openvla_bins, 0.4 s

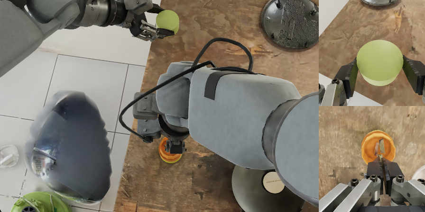R 33 83 907, 0 33 95, 3 -95 33, 6. L 19 -198 973, 74 1 68, 28 91 -32, 55. Camera 960, 0 -33 -94

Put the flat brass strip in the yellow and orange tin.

128 133 139 128 128 128 53 128 128 128 128 128 128 110
